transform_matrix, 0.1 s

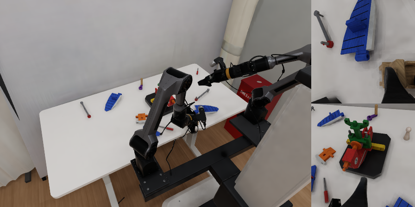R 225 -149 246, 68 43 -60, 40 -90 -19, 81. L 151 -72 52, 32 -72 -61, -77 18 -61, 27. Camera -392 449 840, 66 -33 -68, -45 -89 0
right matrix: 0.617 0.399 0.678 0.225 0.113 -0.898 0.425 -0.149 0.779 -0.186 -0.599 0.246; gripper: 0.081
left matrix: -0.548 -0.775 0.316 0.151 -0.668 0.177 -0.723 -0.072 0.504 -0.607 -0.614 0.052; gripper: 0.027

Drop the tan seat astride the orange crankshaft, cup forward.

right matrix: 0.617 0.400 0.678 0.225 0.114 -0.898 0.426 -0.149 0.778 -0.185 -0.600 0.246; gripper: 0.080
left matrix: -0.550 -0.773 0.318 0.153 -0.662 0.171 -0.730 -0.077 0.510 -0.611 -0.605 0.054; gripper: 0.012
